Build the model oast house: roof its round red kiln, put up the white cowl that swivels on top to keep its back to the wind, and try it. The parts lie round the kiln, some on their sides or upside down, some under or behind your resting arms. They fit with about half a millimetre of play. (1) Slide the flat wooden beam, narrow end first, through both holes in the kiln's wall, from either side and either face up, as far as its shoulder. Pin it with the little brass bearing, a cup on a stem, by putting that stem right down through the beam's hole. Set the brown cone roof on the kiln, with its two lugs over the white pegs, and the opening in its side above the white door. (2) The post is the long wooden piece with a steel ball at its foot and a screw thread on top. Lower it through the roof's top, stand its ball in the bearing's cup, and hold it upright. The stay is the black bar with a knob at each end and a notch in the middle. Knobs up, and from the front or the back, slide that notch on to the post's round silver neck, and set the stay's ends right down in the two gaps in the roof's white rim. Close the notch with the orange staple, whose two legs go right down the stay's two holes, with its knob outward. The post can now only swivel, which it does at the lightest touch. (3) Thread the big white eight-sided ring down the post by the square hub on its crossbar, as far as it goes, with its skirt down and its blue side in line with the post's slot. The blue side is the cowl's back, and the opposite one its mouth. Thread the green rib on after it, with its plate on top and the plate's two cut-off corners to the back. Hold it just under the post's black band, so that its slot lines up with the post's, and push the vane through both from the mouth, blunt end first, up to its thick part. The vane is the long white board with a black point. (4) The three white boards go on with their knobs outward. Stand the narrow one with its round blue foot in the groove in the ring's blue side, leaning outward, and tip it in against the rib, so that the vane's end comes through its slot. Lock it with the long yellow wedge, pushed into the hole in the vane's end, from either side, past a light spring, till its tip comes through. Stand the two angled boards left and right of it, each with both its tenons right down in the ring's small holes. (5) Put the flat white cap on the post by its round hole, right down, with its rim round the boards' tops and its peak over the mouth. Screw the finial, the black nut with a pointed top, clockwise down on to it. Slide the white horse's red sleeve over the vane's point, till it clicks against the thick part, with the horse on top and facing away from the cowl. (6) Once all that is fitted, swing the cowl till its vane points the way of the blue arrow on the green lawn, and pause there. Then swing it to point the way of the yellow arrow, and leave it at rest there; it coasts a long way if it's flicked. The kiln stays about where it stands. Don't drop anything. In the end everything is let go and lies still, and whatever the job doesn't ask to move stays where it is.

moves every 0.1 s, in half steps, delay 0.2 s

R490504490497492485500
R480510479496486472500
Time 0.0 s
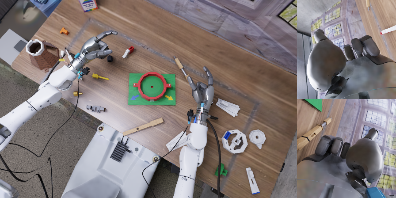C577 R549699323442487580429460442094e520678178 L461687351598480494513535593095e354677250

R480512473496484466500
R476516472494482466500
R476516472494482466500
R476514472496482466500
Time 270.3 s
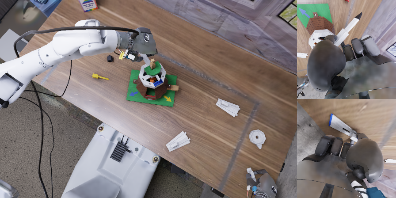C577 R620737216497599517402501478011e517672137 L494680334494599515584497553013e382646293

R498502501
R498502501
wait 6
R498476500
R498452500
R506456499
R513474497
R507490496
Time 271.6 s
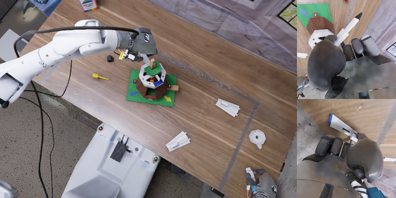C577 R619733217496599517403500478011e517672136 L494680334494599515584497553013e382646293

R507492496
R507492496
R507492496
R507492497
R504494499
R502496500
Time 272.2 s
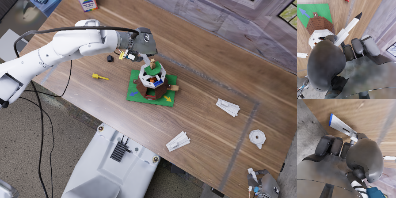C577 R619732216496599517402500478011e517671136 L494680334494599515584497553013e382646293

hold
hold
L495500497500488500490
L491500494500478500490
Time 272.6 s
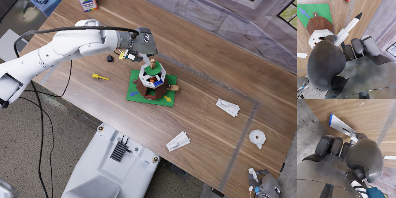C577 R620732216497599517402500478011e517671136 L494680334494599515584497553013e382647292

L493502484500478500490
L494502480500478500490
L494502480498478500490
L494502480498478500490e500498500
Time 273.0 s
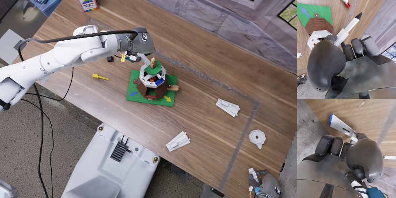C577 R620732216497599517402501478011e517671136 L492680334491599515574497567013e382649291

L499502487498488500490e497492505
L499500494
hold
hold
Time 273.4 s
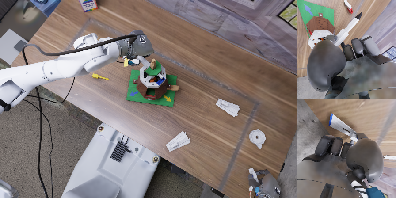C577 R620732216497599517402501478011e517671136 L491680332490599513567497574013e382649291

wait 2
R481488518509496506492
R461474534518494510492
R457470537520494511492
R455472537522496511492
R452470540524496514492
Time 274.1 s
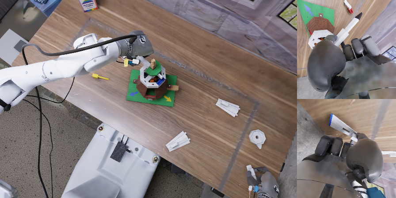C577 R614727222491596526403497475011e515672135 L491680332490599513567497574013e382649291

R452472538520494513492
R454470539520494511492
R454470541522494511492
R455474537520494513492
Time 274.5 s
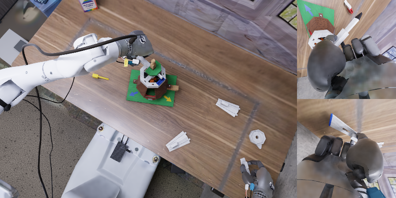C577 R605721230481590540405493471011e511674136 L491680332490599513567497574013e382649291

R454472539522496513492
R453466543524496512492
R456470541522494511492e485508503
R456470541520494511492e487508503
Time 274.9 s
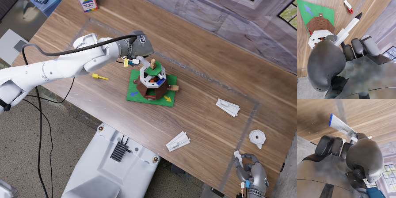C577 R595715237472580553406490466011e507676136 L491680332490599513567497574013e382649291

R451472542520494513492
R449474542522494513492
R451472544522494511492
R448468546522494511492
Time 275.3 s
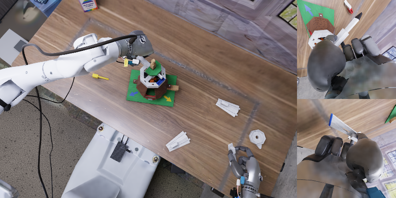C577 R587709245464569563409487461011e504679138 L491680332490599513567497574013e382649291

R450470546522494511492
R452470546522494513492
R450468548524494514492
R451470544522494511492
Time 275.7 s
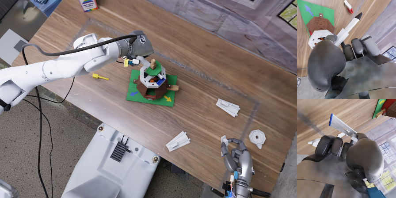C577 R578703253456555571411486456011e500681141 L491680332490599513567497574013e382649291

R451470544522494511492
R450468546524494514492
R450470546522492513492
R450470546522494513492e485508519
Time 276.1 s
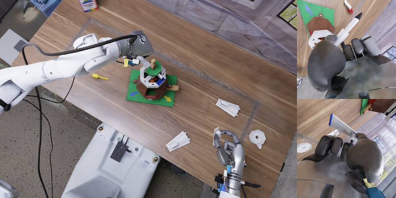C577 R568696261449539576414486450011e495684145 L491680332490599513567497574013e382649291

R450470546522494513492e483508519
R449474544520494511492
R450474546522494511492
R448470547524494514492
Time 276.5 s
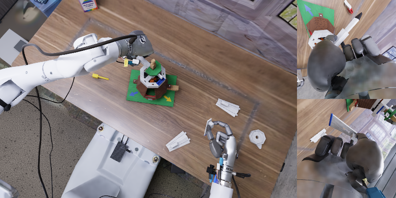C577 R559690270444524579418487445011e492686149 L491680332490599513567497574013e382649291

R450472546522494513492
R451470544522492513492
R448468546524492514492
R450472546522494513492
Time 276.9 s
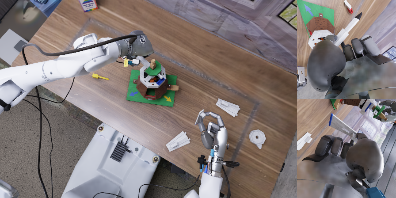C577 R550684278439506579421489440011e487687155 L491680332490599513567497574013e382649291

R450472548522494513492
R448468547524494514492
R450470546522494513492
R450470546522494513492e489502537
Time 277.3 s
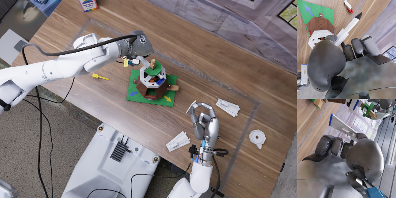C577 R541678286436489576424492436011e484688162 L491680332490599513567497574013e382649291

R448468547524494514492e493500539
R446472547522492513492
R449474544520492513492
R458474538518494510492
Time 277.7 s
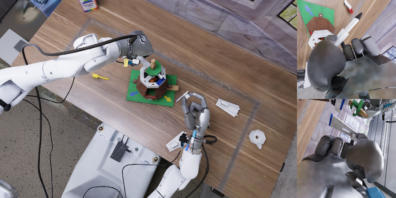C577 R532672294436472571427495432011e481688170 L491680332490599513567497574013e382649291

R463478535517494508492
R469482528513496507492e510498521
R474486523509496506492e514500511
R478494515504496501492
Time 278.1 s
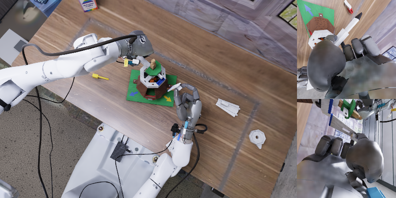C577 R526668300436459566429498430011e480688177 L491680332490599513567497574013e382649291

R482498514504498501492
R487500513505498503492
R484502515505498503492
R484502515503498503492e514498509
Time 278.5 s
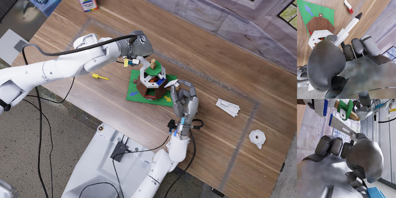C577 R523667302436457563430500429011e481688178 L491680332490599513567497574013e382649291

R484502515503498503492e517500508
R480504514504496501492
R485502511
R492500506
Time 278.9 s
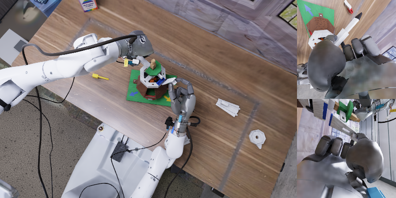C577 R521668304436454562430500428011e483688180 L491680332490599513567497574013e382649291

R495498503
R495498503
R495498503
R496498501
hold
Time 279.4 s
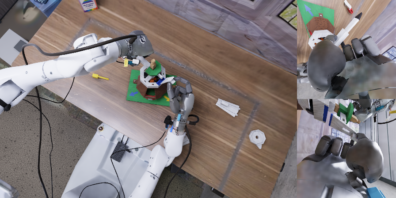C577 R520668305436453561431501428011e483687181 L491680332490599513567497574013e382649291

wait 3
R497504503497498503492
R493510504496498507492
R493510503497498505492
R498506501
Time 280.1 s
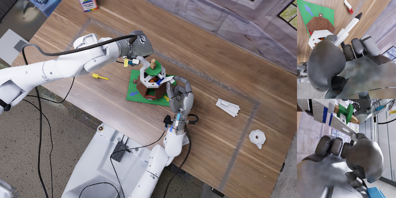C577 R519668305436453561431498427011e483687181 L491680332490599513567497574013e382649291

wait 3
R500502498
R500504498502502500492
R498506500
R497510503
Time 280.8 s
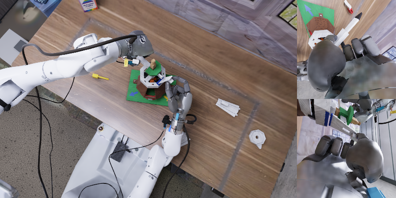C577 R519669305437452561432498427011e482688181 L491680332490599513567497574013e382649291

R497508503e513500499
R497508503e513500497
R497508503
R497508503
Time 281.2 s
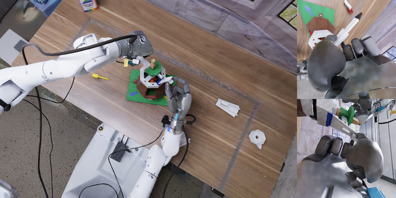C577 R518670305437451561431498428011e483687182 L491680332490599513567497574013e382649291

R500506502
R500508502
R500506502
R500500500
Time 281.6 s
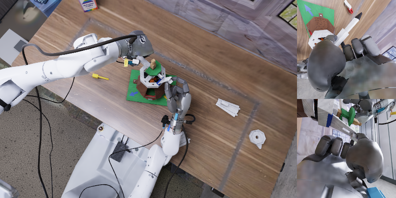C577 R518671306437451561431498427011e483687182 L491680332490599513567497574013e382649291

hold
hold
hold
hold
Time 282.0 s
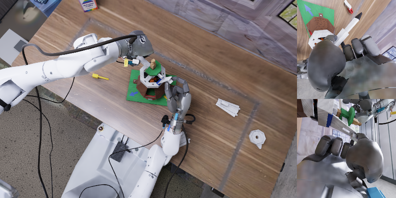C577 R518671306437452561431498427011e483687181 L491680332490599513567497574013e382649291

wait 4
R500502498
hold
R500502500
hold
R500502502
R500502502
hold
R500502500
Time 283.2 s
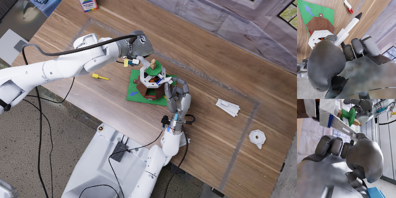C577 R518671306437452561431497427011e483688181 L491680332490599513567497574013e382649291

hold
R500502500
R500504500e512500503
Re512500503
hold
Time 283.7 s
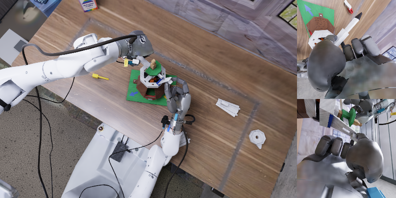C577 R518672305437451561431498427011e484687181 L491680332490599513567497574013e382649291

hold
hold
R497500505495500495492
R494496509490500490492
R500500500500500500492
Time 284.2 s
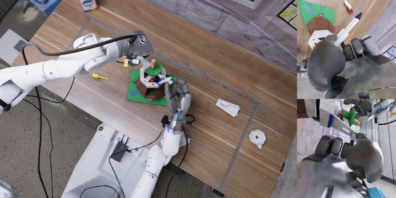C577 R518671306437453561431498428011e485688181 L491680332490599513567497574013e382649291

R500500500500500500492
R499500506
hold
hold
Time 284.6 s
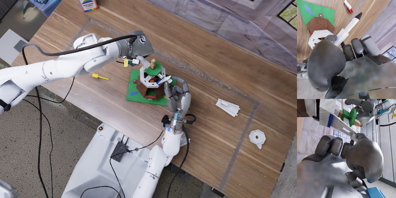C577 R517671307435456562431498427011e485688180 L491680332490599513567497574013e382649291

hold
R500500498
R501500496500496500492
hold
hold
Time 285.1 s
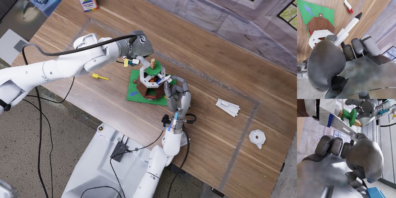C577 R518671307435456562432498427011e485688180 L491680332490599512567497574013e382649291

hold
hold
R495496503495500495492
R492494506490500490492
R488494506489500487492
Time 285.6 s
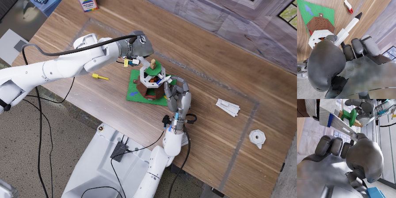C577 R517671307434458562432498427011e486688179 L491680332490599513567497574013e382649291

R488494506489498487492
R488494506489498487492
R488496507489500487492
R488496507489500487492
